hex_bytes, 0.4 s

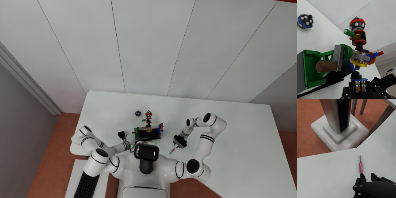R 250 1356 389, -19 97 -18, -71 -1 70, 21. L 32 1297 423, 79 44 43, 56 -79 -23, 41. Camera 1423, 2 86 51, 100 -3 0

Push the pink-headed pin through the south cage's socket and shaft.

7F97DD84480F801835A947FD804801800800800FFF
